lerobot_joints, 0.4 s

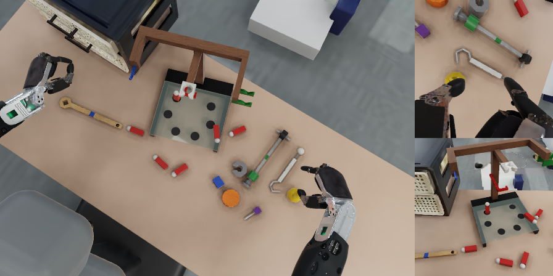R joints -51 -72 32 -57 -4 -26 36, 435 -427 110, 18 43 -88, 93 23 30, 50, tips 23 10 163, 10 71 151, -2 34 79, -16 33 80, -26 24 71. L joints -37 48 -29 -88 8 33 27, 494 285 95, 80 -16 -58, 56 54 63, 0, tips -24 39 155, -10 47 144, 2 34 81, 17 32 80, 27 23 72. Camera 226 -231 1097, 21 8 -97, 39 -92 1
{"right_j1.pos": -51.4, "right_j2.pos": -71.7, "right_j3.pos": 32.1, "right_j4.pos": -56.6, "right_j5.pos": -3.7, "right_j6.pos": -25.9, "right_j7.pos": 36.1, "right_grip.pos": 49, "right_thumb_x.pos": 22.6, "right_thumb_y.pos": 10.1, "right_thumb_z.pos": 162.7, "right_index_x.pos": 9.7, "right_index_y.pos": 71.1, "right_index_z.pos": 151.3, "right_middle_x.pos": -1.9, "right_middle_y.pos": 33.9, "right_middle_z.pos": 79.2, "right_ring_x.pos": -16.1, "right_ring_y.pos": 33.2, "right_ring_z.pos": 79.7, "right_little_x.pos": -25.7, "right_little_y.pos": 24.4, "right_little_z.pos": 71.3, "left_j1.pos": -36.6, "left_j2.pos": 48.0, "left_j3.pos": -28.6, "left_j4.pos": -87.6, "left_j5.pos": 7.6, "left_j6.pos": 33.3, "left_j7.pos": 27.5, "left_grip.pos": 0, "left_thumb_x.pos": -23.9, "left_thumb_y.pos": 39.0, "left_thumb_z.pos": 154.9, "left_index_x.pos": -10.0, "left_index_y.pos": 47.2, "left_index_z.pos": 144.0, "left_middle_x.pos": 1.5, "left_middle_y.pos": 33.8, "left_middle_z.pos": 80.7, "left_ring_x.pos": 17.0, "left_ring_y.pos": 32.3, "left_ring_z.pos": 80.3, "left_little_x.pos": 26.5, "left_little_y.pos": 23.4, "left_little_z.pos": 71.8}

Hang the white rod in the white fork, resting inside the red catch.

{"right_j1.pos": -59.4, "right_j2.pos": -67.0, "right_j3.pos": 36.6, "right_j4.pos": -52.5, "right_j5.pos": 16.1, "right_j6.pos": -40.4, "right_j7.pos": 32.3, "right_grip.pos": 55, "right_thumb_x.pos": 22.6, "right_thumb_y.pos": 10.4, "right_thumb_z.pos": 162.7, "right_index_x.pos": 9.7, "right_index_y.pos": 70.9, "right_index_z.pos": 151.3, "right_middle_x.pos": -1.9, "right_middle_y.pos": 33.9, "right_middle_z.pos": 79.2, "right_ring_x.pos": -16.1, "right_ring_y.pos": 33.2, "right_ring_z.pos": 79.7, "right_little_x.pos": -25.7, "right_little_y.pos": 24.4, "right_little_z.pos": 71.3, "left_j1.pos": -36.6, "left_j2.pos": 48.0, "left_j3.pos": -28.6, "left_j4.pos": -87.6, "left_j5.pos": 7.6, "left_j6.pos": 33.3, "left_j7.pos": 27.5, "left_grip.pos": 0, "left_thumb_x.pos": -23.9, "left_thumb_y.pos": 38.5, "left_thumb_z.pos": 155.2, "left_index_x.pos": -10.0, "left_index_y.pos": 46.7, "left_index_z.pos": 143.7, "left_middle_x.pos": 1.5, "left_middle_y.pos": 33.8, "left_middle_z.pos": 80.7, "left_ring_x.pos": 17.0, "left_ring_y.pos": 32.3, "left_ring_z.pos": 80.3, "left_little_x.pos": 26.5, "left_little_y.pos": 23.4, "left_little_z.pos": 71.8}
